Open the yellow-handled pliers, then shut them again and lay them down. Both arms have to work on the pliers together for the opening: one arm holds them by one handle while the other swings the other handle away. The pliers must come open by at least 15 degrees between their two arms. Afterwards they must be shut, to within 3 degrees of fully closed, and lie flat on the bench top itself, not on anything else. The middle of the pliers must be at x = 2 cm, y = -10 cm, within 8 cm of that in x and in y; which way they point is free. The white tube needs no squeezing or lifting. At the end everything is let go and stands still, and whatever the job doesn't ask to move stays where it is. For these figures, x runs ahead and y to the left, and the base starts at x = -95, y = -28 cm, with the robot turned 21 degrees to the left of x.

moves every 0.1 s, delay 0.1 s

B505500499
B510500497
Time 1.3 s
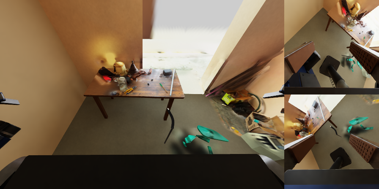C546 R627578312491583556574543448076 L367581307499583555581468549076 E500547

B515501495
B518501494
B520501494
B520501494
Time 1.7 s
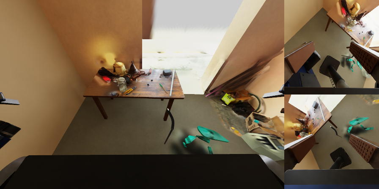C546 R627578312491583556574543448076 L367581307499583555581468549076 E500547

B520501494
B520502494
B519502493
B519502493
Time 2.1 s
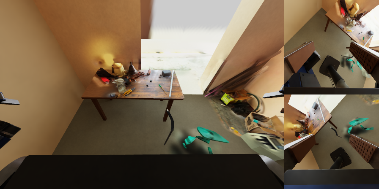C546 R627578312491583556574543448076 L367581307499583555581468549076 E500547

B519502493
B520502493
B520502494
B520502494
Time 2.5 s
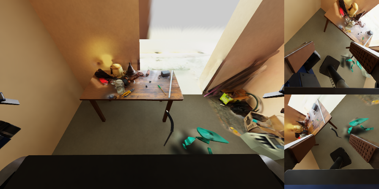C546 R627578312491583556574543448076 L367581307499583555581468549076 E500547

B520502494
B519502493
B519502493
B519502493
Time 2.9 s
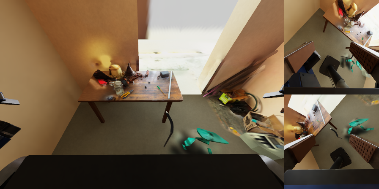C546 R627578312491583556574543448076 L367581307499583555581468549076 E500547

B520502493
B520502494
B520502494
B520502494
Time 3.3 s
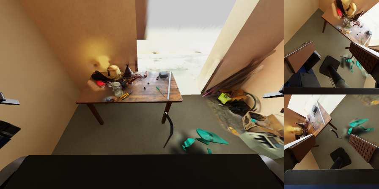C546 R627578312491583556574543448076 L367581307499583555581468549076 E500547

B519502494
B519502493
B519502493
B520502493
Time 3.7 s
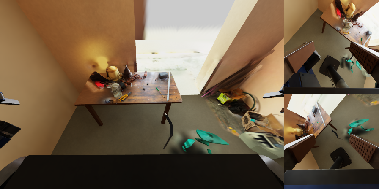C546 R627578312491583556574543448076 L367581307499583555581468549076 E500547

B520502493
B520501494
B520501493
B519501493
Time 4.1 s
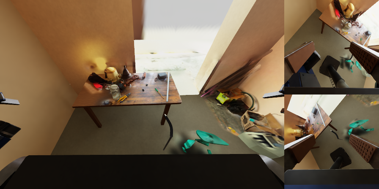C546 R627578312491583556574543448076 L367581307499583555581468549076 E500547

B519501493
B519501494
B520501494
B520500493
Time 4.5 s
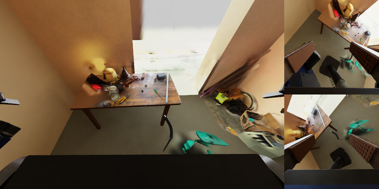C546 R627578312491583556574543448076 L367581307499583555581468549076 E500547

B520500493
B520500493
B520500493
B520500494
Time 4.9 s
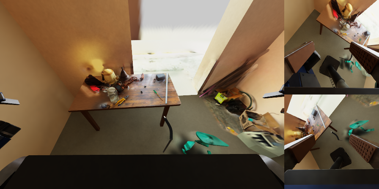C546 R627578312491583556574543448076 L367581307499583555581468549076 E500547

B520500494
B520500494
B519500494
B519500493
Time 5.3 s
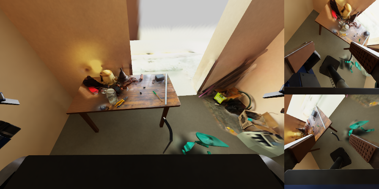C546 R627578312491583556574543448076 L367581307499583555581468549076 E500547

B519500493
B520500493
B520500493
B520500494
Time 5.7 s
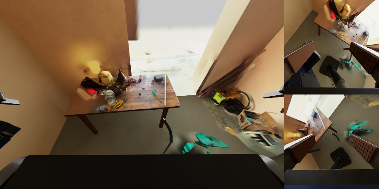C546 R627578312491583556574543448076 L367581307499583555581468549076 E500547

B520499493
B520499493
B520499494
B520500494
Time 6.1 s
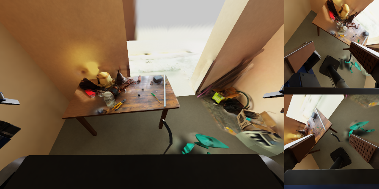C546 R627578312491583556574543448076 L367581307499583555581468549076 E500547

B520500494
B520500494
B520500493
B519500493
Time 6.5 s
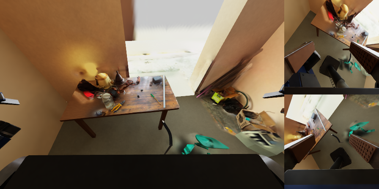C546 R627578312491583556574543448076 L367581307499583555581468549076 E500547

B519500493
B519500493
B520500493
B520500494
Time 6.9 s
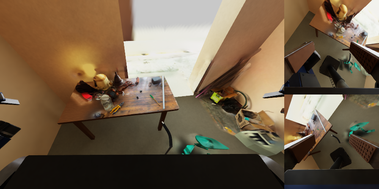C546 R627578312491583556574543448076 L367581307499583555581468549076 E500547

B520500494
B520500493
B520500493
B520500493
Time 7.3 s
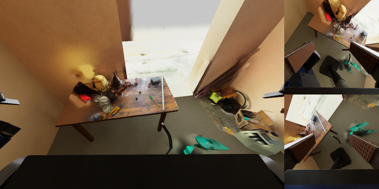C546 R627578312491583556574543448076 L367581307499583555581468549076 E500547

B520500494
B520500494
B520500493
B520500493
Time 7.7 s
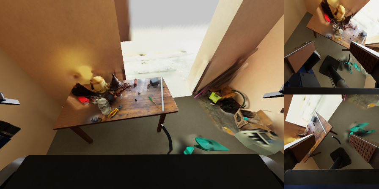C546 R627578312491583556574543448076 L367581307499583555581468549076 E500547

B520500493
B520500493
B519500494
B519499494
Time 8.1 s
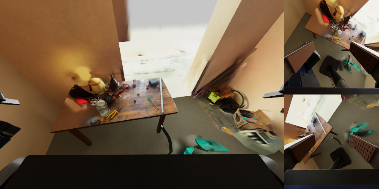C546 R627578312491583556574543448076 L367581307499583555581468549076 E500547

B519499494
B520500493
B520500493
B520500493
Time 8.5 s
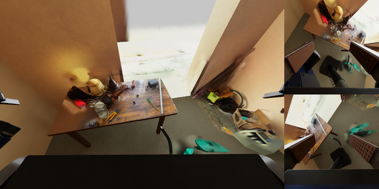C546 R627578312491583556574543448076 L367581307499583555581468549076 E500547

B520500493
B520500494
B520500494
B520500493
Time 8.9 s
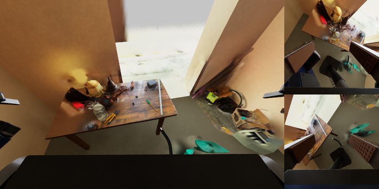C546 R627578312491583556574543448076 L367581307499583555581468549076 E500547

B520500493
B520500493
B520500493
B520500494
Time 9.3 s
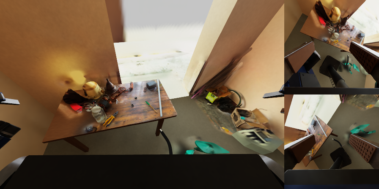C546 R627578312491583556574543448076 L367581307499583555581468549076 E500547

B520500494
B520500493
B520500494
B520500494
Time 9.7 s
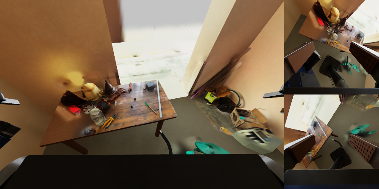C546 R627578312491583556574543448076 L367581307499583555581468549076 E500547

B520500493
B520500493
B520500493
B519500493
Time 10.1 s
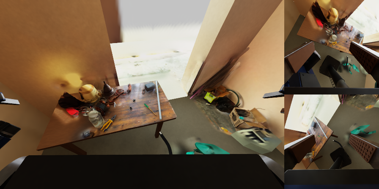C546 R627578312491583556574543448076 L367581307499583555581468549076 E500547

B519500494
B519500494
B520500494
B520500493
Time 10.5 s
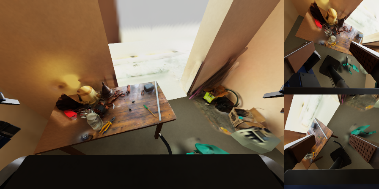C546 R627578312491583556574543448076 L367581307499583555581468549076 E500547

B520500493
B520500493
B520500493
B520500494
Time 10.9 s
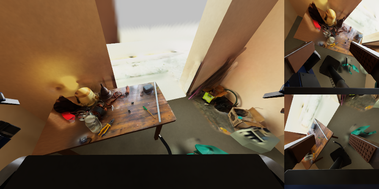C546 R627578312491583556574543448076 L367581307499583555581468549076 E500547

B520500494
B520500493
B520500493
B520500494
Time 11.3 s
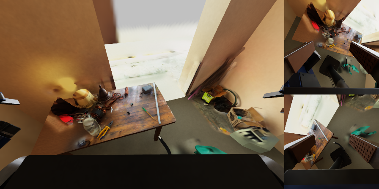C546 R627578312491583556574543448076 L367581307499583555581468549076 E500547

B520500493
B520500493
B520500493
B520500493
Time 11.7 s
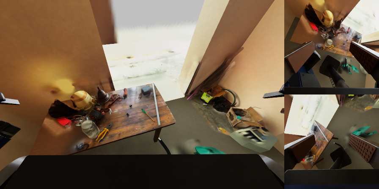C546 R627578312491583556574543448076 L367581307499583555581468549076 E500547

B520500494
B520500494
B520500494
B520500494
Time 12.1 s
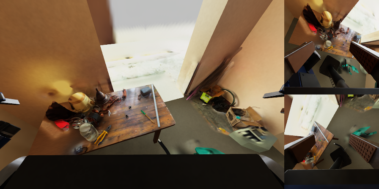C546 R627578312491583556574543448076 L367581307499583555581468549076 E500547

B520500493
B520500493
B520500493
B520500493
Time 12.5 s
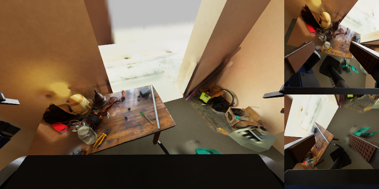C546 R627578312491583556574543448076 L367581307499583555581468549076 E500547

B520501493
B520501493
B520501494
B520500494
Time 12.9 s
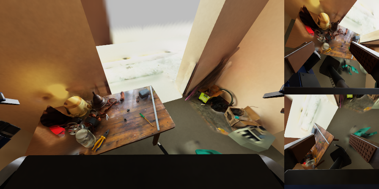C546 R627578312491583556574543448076 L367581307499583555581468549076 E500547

B520500493
B520500493
B520500493
B520500493
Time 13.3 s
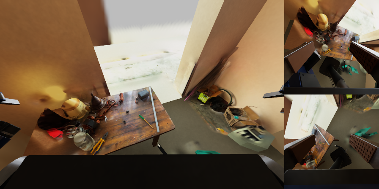C546 R627578312491583556574543448076 L367581307499583555581468549076 E500547

B520500494
B520500494
B520500494
B520500493
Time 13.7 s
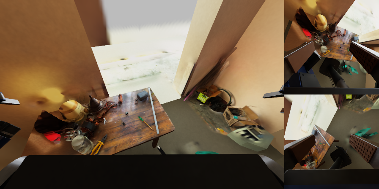C546 R627578312491583556574543448076 L367581307499583555581468549076 E500547

B520500493
B519500493
B519500493
B519500494
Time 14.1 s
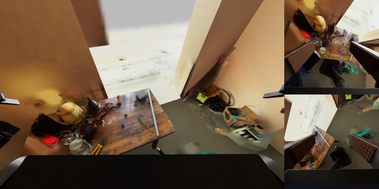C546 R627578312491583556574543448076 L367581307499583555581468549076 E500547

B520501494
B520501494
B520501493
B520500493
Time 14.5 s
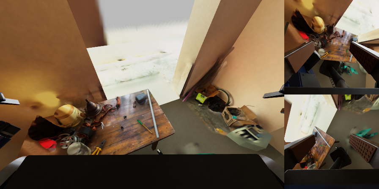C546 R627578312491583556574543448076 L367581307499583555581468549076 E500547

B520500493
B520500493
B520500494
B520500494
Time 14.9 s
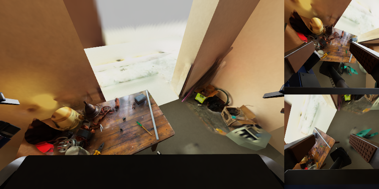C546 R627578312491583556574543448076 L367581307499583555581468549076 E500547

B515500495
B510500497
B506500498
hold
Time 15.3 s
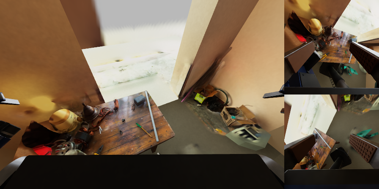C546 R627578312491583556574543448076 L367581307499583555581468549076 E500547

hold
hold
hold
hold
L500502502500500500464
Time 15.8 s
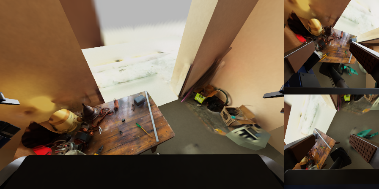C546 R627578312491583556574543448076 L367581307499583555581468549076 E500547

L500503503500500500464
L501507506497498500473
L502509510496497500492
L502513509493495500500
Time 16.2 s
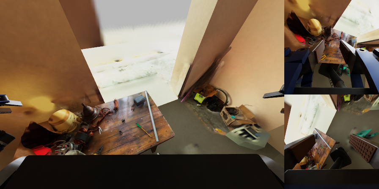C546 R627578312491583556574543448076 L367582310498584555580468551037 E500547

L503515509491493499500
L503521507487491499500
L505524508485489499500
L509531505481484498500
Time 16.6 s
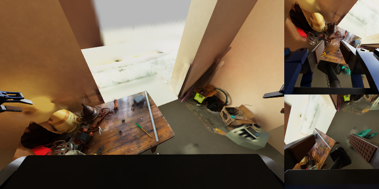C546 R627578312491583556574543448076 L369587315495589545573472563038 E500547

L514536504478479496500
L516544496478475494500
L519547492481472492500
L521553482486470493500
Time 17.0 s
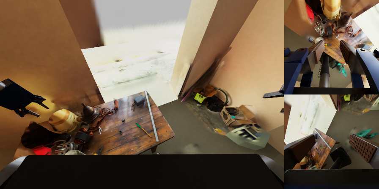C546 R627578312491583556574543448076 L376604317495599513541490591038 E500547

L522558478491468495500
L520559473495470497500
L519557471498471499500
L518547468498473500500
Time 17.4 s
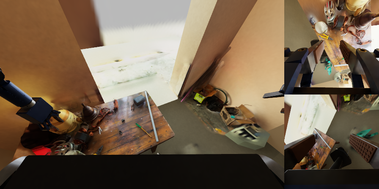C546 R627578312491583556574543448076 L386629309500600502492498600038 E500547

L516537469498474500500
L516532473499476500500
L515530474499476500500
L512530476499478500500
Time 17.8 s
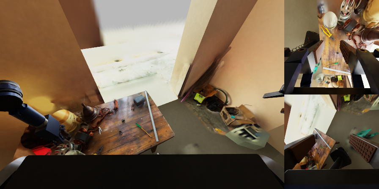C546 R627578312491583556574543448076 L393645298499600501452499588038 E500547

L511529477499479500500
L510529478499479500500
L509530480499480500500
L508533482499480500500
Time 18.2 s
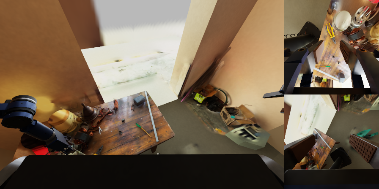C546 R627578312491583556574543448076 L398658289499600501425499566038 E500547

L507536484500479500500
L504547486499477499500
L502555490499476499500
L501563493499483500500
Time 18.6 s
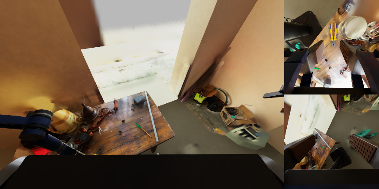C546 R627578312491583556574543448076 L399676285499600501406499535038 E500547

L502567495499491500500
L502568497499497500500
L501566498
L502557496
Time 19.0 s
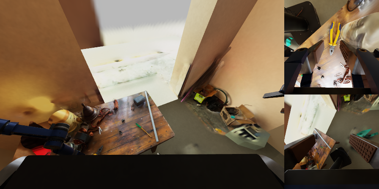C546 R627578312491583556574543448076 L399705284499600501403499523038 E500547

L500550498
L501540498
L501532498
L500522499
